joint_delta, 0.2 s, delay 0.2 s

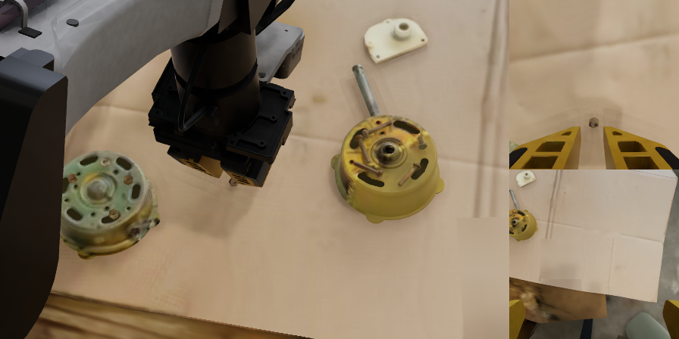R joints -13 78 97 -83 -6 -11, 278 -273 309, 46 1 -89, 0 -100 -1, 94. L joints -23 130 103 -63 0 -4, 402 63 28, 0 0 -100, -32 -95 0, 14. Camera -5 -12 705, 51 7 -86, 4 -100 -6

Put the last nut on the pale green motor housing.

L499517501503501500499
